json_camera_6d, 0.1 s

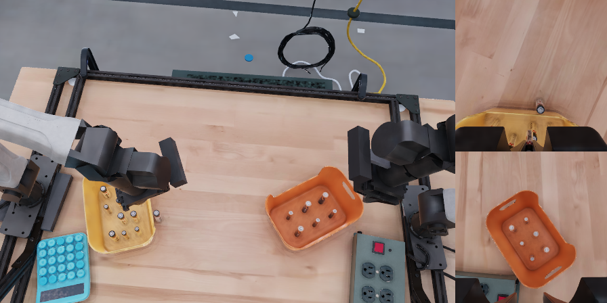R 279 80 828, -47 35 81, 11 -89 44, 32. L -192 104 898, 26 32 91, 30 87 -39, 7. Camera 967, 2 -44 -90
{"right": {"position": [0.279, 0.080, 0.828], "rotation": [-0.875, -0.294, -0.385, 0.105, -0.891, 0.441], "gripper": 0.032}, "left": {"position": [-0.192, 0.104, 0.898], "rotation": [0.917, -0.378, -0.129, 0.302, 0.868, -0.395], "gripper": 0.007}}

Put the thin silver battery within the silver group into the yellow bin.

{"right": {"position": [0.279, 0.080, 0.828], "rotation": [-0.876, -0.293, -0.384, 0.105, -0.891, 0.441], "gripper": 0.032}, "left": {"position": [-0.213, 0.095, 0.923], "rotation": [0.920, -0.352, -0.174, 0.254, 0.872, -0.418], "gripper": 0.000}}
